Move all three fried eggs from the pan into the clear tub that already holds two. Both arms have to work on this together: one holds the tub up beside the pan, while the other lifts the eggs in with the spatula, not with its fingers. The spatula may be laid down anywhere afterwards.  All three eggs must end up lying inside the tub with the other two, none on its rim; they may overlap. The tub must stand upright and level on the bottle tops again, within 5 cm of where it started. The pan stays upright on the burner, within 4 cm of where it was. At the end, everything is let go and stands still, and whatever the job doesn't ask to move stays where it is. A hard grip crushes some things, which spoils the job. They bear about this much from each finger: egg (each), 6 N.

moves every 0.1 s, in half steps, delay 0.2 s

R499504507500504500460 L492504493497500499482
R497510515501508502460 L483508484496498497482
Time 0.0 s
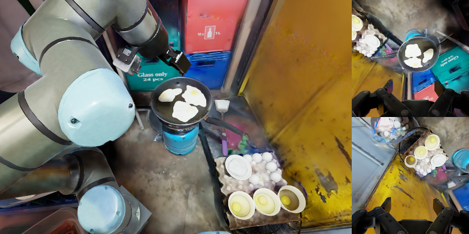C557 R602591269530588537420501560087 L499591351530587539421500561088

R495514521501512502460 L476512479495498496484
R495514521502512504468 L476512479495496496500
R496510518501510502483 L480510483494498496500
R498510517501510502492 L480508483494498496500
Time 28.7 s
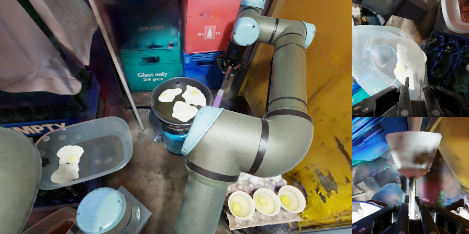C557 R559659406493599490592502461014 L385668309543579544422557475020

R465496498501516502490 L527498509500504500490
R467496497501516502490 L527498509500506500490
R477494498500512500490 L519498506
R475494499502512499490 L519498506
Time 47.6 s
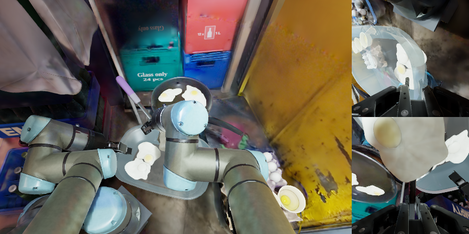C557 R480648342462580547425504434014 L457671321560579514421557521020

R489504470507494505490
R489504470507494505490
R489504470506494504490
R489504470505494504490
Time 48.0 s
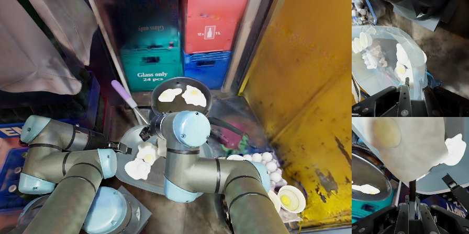C557 R478648337458577548428504431014 L457671321560579514421557521020

R491502473505494504490
R499510480505496506490
R507518483509498509490
R511526483510500511490
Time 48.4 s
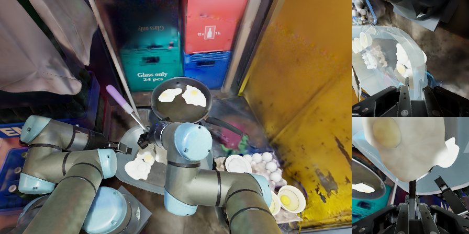C557 R476649331454574549430504428014 L457671321560579514421557521020

R513528482510500511490
R513526482507498510490
R512528485507498510490
R510530488506500508490
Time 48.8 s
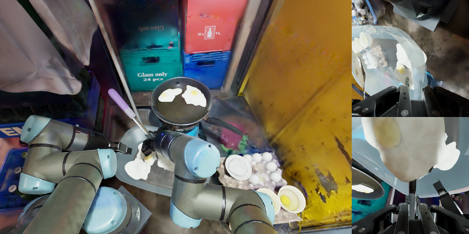C557 R478653328450568553430504428014 L457671321560579514421557521020

R509532491506500508490
R506526495505500506490
R508524494508500507490
R507522492510500511490
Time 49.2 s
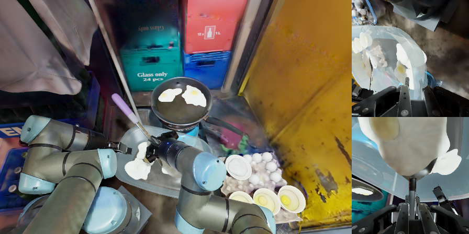C557 R480658326446563556430504428014 L457671321560579514421557521020

R509508491512500514490
R507492492513500516490
R507480492515500517490
R507482492515500517490
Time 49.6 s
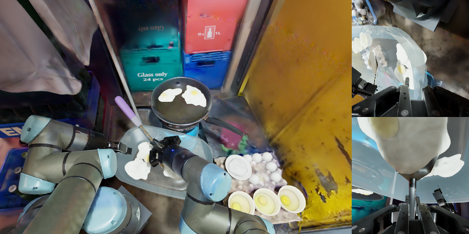C557 R481659325441554561430504429014 L457671321560579514421557521020

R498482501512500514490
R488482511508500512490
R488488511503500505490
R488488511502500504490
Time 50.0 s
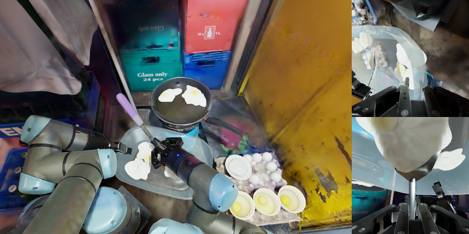C557 R482656325437544564430504429014 L457671321560579514421557521020

R486486512
R483484515
R486482512
R489476510498500496490
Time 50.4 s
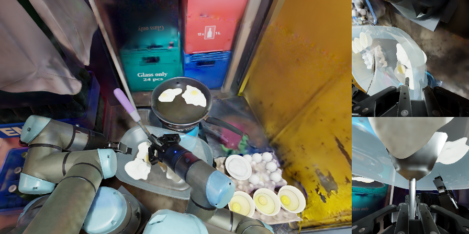C557 R479653327436541565429503429014 L457671321560579514421557521020

R489470510497500495490
R489470510495500496490
R489472510495500496490
R489472510495500496490
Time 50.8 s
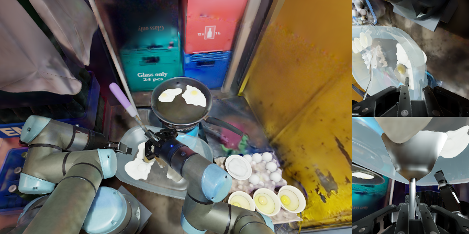C557 R477649329437543565429503429014 L457671321560579514421557521020

R492480506
R494480505496498497490
R492478506496500497490
R491470509497500495490
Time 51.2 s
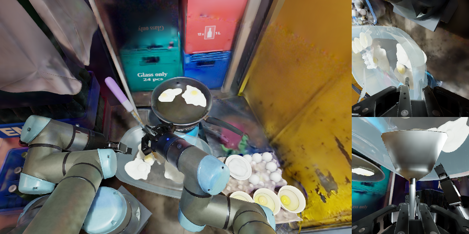C557 R475645331438546563430503429014 L457671321560579514421557521020

R488472508495500496490
R490472507495498496490
R494484505
R499494503
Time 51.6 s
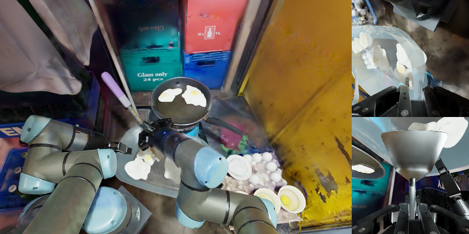C557 R474640332439550562430503429014 L457671321560579514421557521020

hold
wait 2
R506504504500492496490
R513506507499482494490
R521510510500470491490
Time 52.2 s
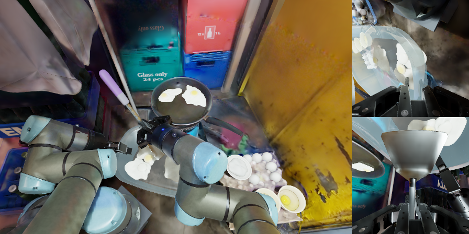C557 R473638333439551561431503428014 L457671321560579514421557521020

R525510510498466492490
R521508510498472492490
R521506510498474492490
R521510510500470491490
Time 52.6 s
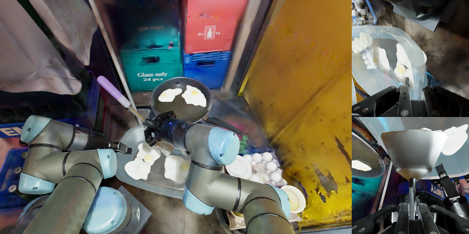C557 R477640334432555549444506417014 L457671321560579514421557521020

R521510510501472493490
R521510510498472492490
R522510509498470492490
R522510509498472492490
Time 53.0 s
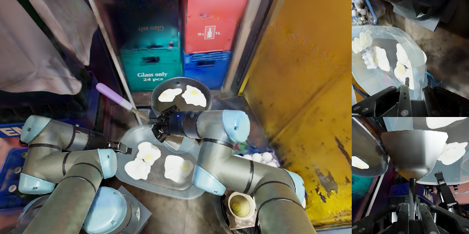C557 R481641336428559537460508409014 L457671321560579514421557521020

R522512509498472492490
R523512510497470490490
R521510510498472492490
R520512508498472492490
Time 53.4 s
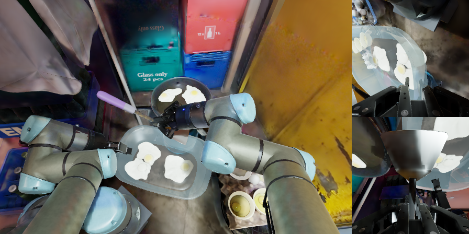C557 R485643337425563522478508403014 L457671321560579514421557521020

R522512509498470492490
R522510509498472492490
R522512507501472493490
R522512509503470492490
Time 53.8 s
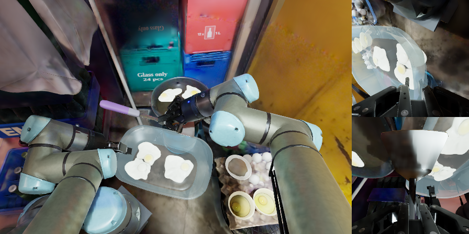C557 R489645339426567508497508400014 L457671321560579514421557521020

R521510510503472492490
R521512510503472492490
R522514509503470492490
R521512510504472494490
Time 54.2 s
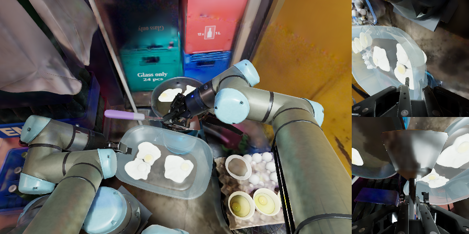C557 R493646341429571496515509402014 L457671321560579514421557521020

R520510508504472494490
R521512510504470494490
R520512508504472494490
R520512508503472492490
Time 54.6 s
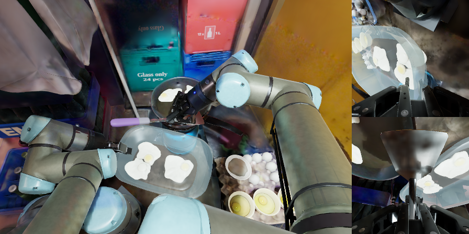C557 R497648343434574485533510406014 L457671321560579514421557521020

R522512509503470492490
R521510510504472494490
R520512508504470494490
R522512509505466493490
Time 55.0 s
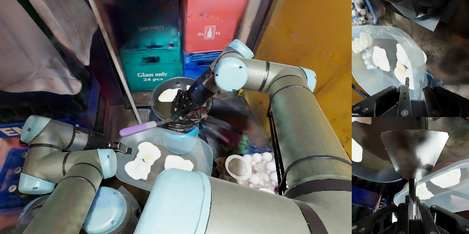C557 R501650344442577475550510414014 L457671321560579514421557521020

R518512509504472494490
R520512508504472494490
R521512510504466494490
R527512513505456493490
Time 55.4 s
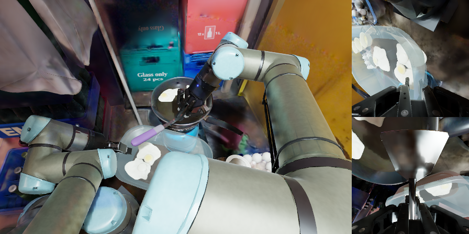C557 R505651346450580468566510425014 L457671321560579514421557521020

R524512512506456495490
R523512510506456495490
R522512511506456495490
R522512511507456496490
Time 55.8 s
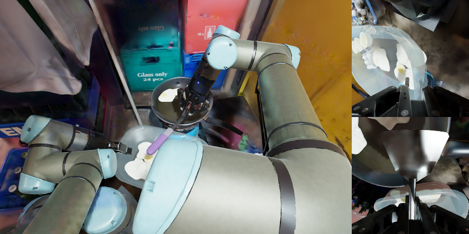C557 R510653348463584459583510445014 L457671321560579514421557521020

R520510512507456496490
R519510511505456497490
R517510511505456497490
R519510511506456499490
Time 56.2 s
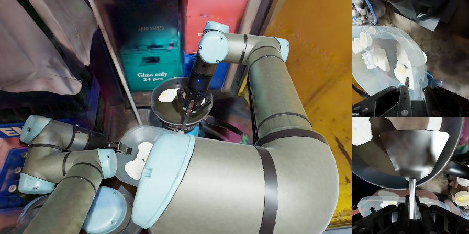C557 R514654351478587455595509470014 L457671321560579514421557521020

R517510511508456498490
R517508511506458499490
R515508512507460501490
R514506509505472502490
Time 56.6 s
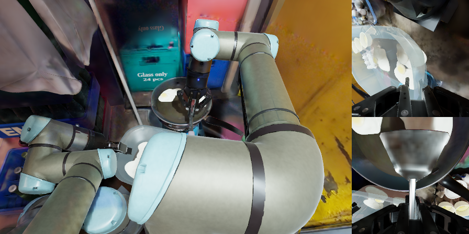C557 R517656353491589455600509498014 L457671321560579514421557521020

R511508508505474502490
R510504506503474501490
R510506506503470501490
R506504504503482501490
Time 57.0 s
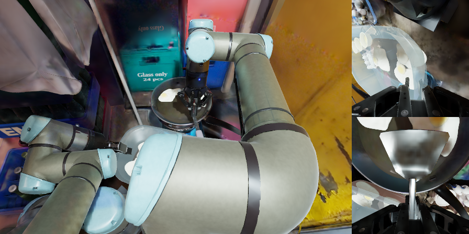C557 R520657355500590457597510520014 L457671321560579514421557521020

R506506504503484501490
R506504504503484501490
R509504504503480501490
R507504505503482501490
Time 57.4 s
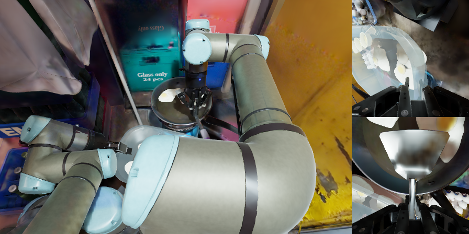C557 R521657356504591459595510531014 L457671321560579514421557521020

R506502504503484501490
R504502503503486501490
R505502502503486501490
R504502503502488499490
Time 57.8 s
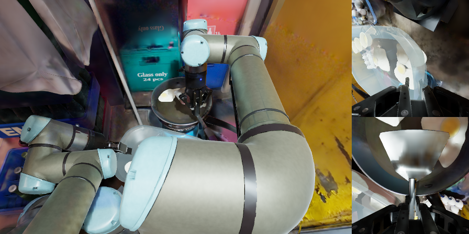C557 R522658357508592461591510541014 L457671321560579514421557521020

R505500502502488499490
R504502503502490499490
R505502502501488502490
R504502503501488502490
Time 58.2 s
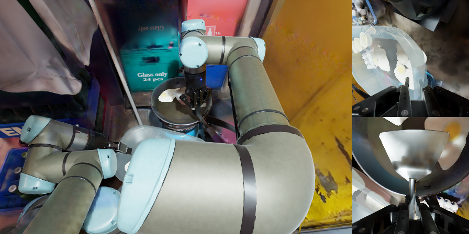C557 R523658357511592463587509548014 L457671321560579514421557521020

R503502501501490502490
R503502501502490499490
R503502501502490499490
R504500503503488501490
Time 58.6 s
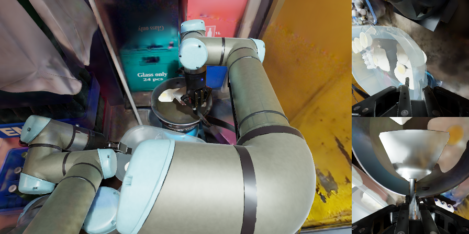C557 R524659358512593465584509554014 L457671321560579514421557521020

R504502503503490501490
R504502503503490501490
R504502500500494500490
hold
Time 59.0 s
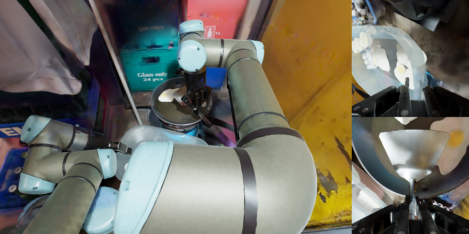C557 R525659358514593467580509559014 L457671321560579514421557521020

hold
hold
hold
R497500504492498493490
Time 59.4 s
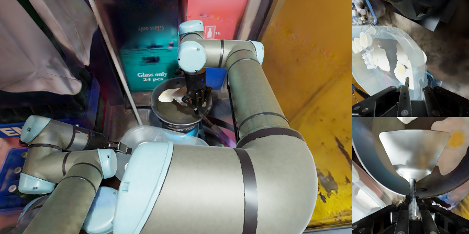C557 R525659358515593467579509561014 L457671321560579514421557521020

R495500507485496488490
R490500512476496479490
R489500513472494476490
R488500515470494473490
R487500514470494473490
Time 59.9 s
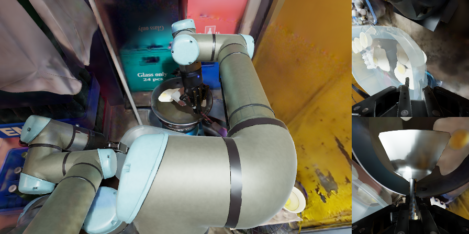C557 R524658360524588458578508562014 L457671321560579514421557521020

R489502513470494473490
R487500514468494474490
R489500514469494475490
R488502515471496474490
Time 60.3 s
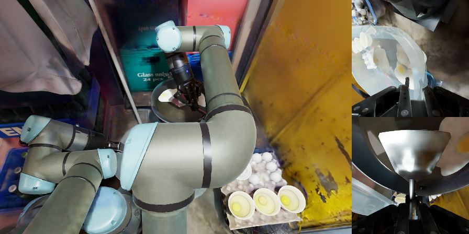C557 R522658362540573444577507563014 L457671321560579514421557521020

R492508511479496481490
R494516505486498487490
R498522501493498495490
R496526502
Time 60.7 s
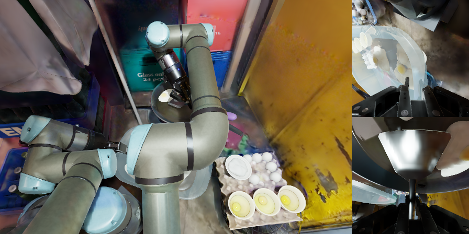C557 R520658365550556435576507564014 L457671321560579514421557521020

R494524510505498504490
R489524517508496507490
R485516523510494511490
R484510526509494509490
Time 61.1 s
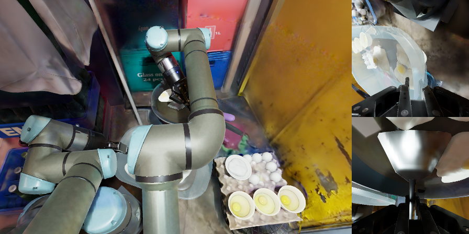C557 R520663366551556435576507565014 L457671321560579514421557521020

R489508522506496508490
R487508523508496507490
R488516524506496508490
R487514523506496508490
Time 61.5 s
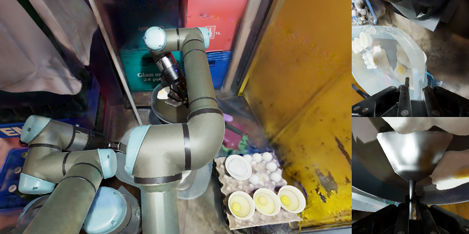C557 R518664370550562440573507568014 L457671321560579514421557521020

R488510524506496508490
R487516523509494509490
R489512519508496507490
R487508518506496508490
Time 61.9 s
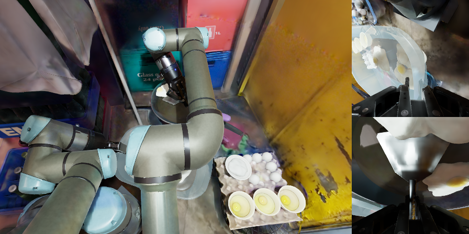C557 R515667375548567444571507570014 L457671321560579514421557521020

R484500522507498510490
R487504518506498508490
R485502514508500507490
R484492517509500509490
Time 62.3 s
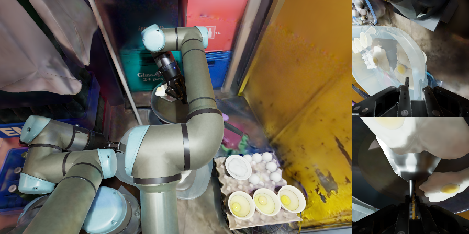C557 R513668378546572449569508572014 L457671321560579514421557521020

R481484516511500512490
R485478514512500514490
R494470505514500513490
R500468500514500513490
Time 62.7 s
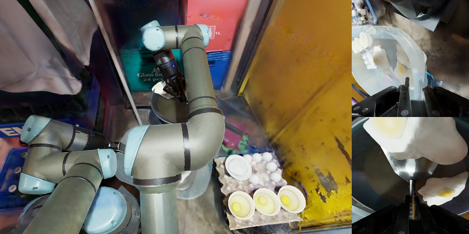C557 R510667381541578453568508573014 L457671321560579514421557521020

R504470495510500511490
R504470495506500508490
R505470497
R504466495
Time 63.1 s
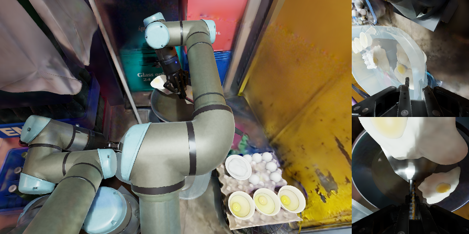C557 R510662381535584459568508573014 L457671321560579514421557521020

R504466495501500502490
R504468495
R504480498
R502492499
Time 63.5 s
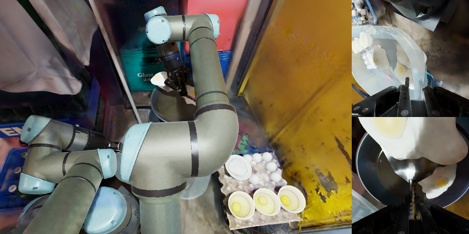C557 R511657381534585460567508574014 L457671321560579514421557521020

hold
hold
hold
R503496487
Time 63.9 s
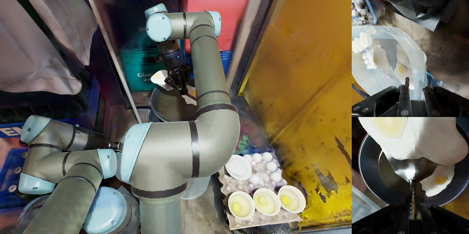C557 R511655380534585460567508574014 L457671321560579514421557521020

R503494476
R503494467499500498490
R502494470
R503496471498498496490
R501494472
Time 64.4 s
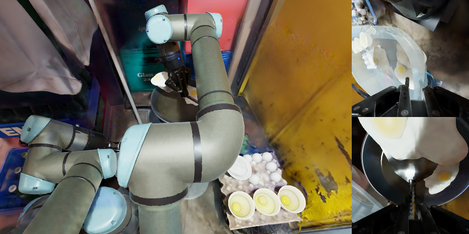C557 R512654376534585459567508573014 L457671321560579514421557521020

R502494470498498496490
R501494468
R501494468498498496490
R501494468
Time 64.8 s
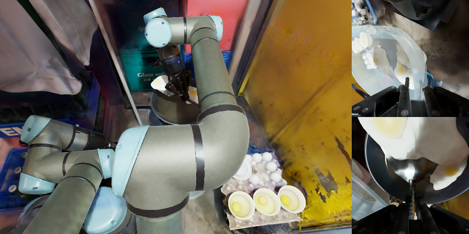C557 R512654371536584459567508574014 L457671321560579514421557521020

R501494468498498496490
R501494468
R503496471498500496490
R503496471
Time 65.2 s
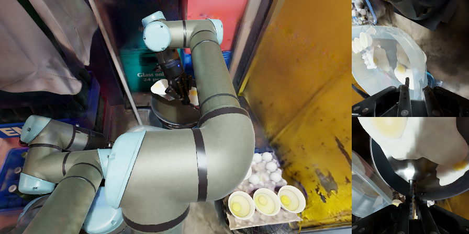C557 R513653365537583458566508575014 L457671321560579514421557521020

R502496470496498497490
R501494468
R501494468496498497490
R503494467
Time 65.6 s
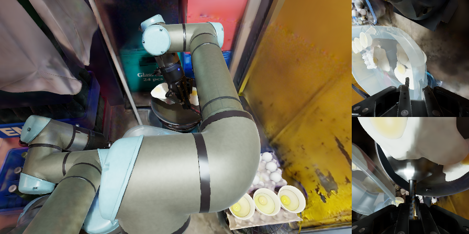C557 R514652359539582457566508575014 L457671321560579514421557521020

R501496468498498496490
R501496468
R501496470498498496490
R502494470
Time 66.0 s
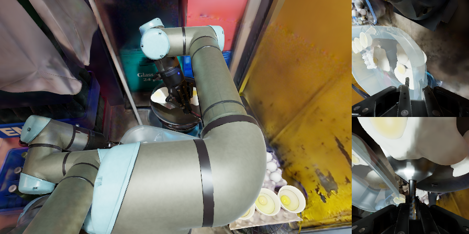C557 R514651353541580456565508575014 L457671321560579514421557521020

R502496470498500496490
R503496467
R504496469498498496490
R503496467
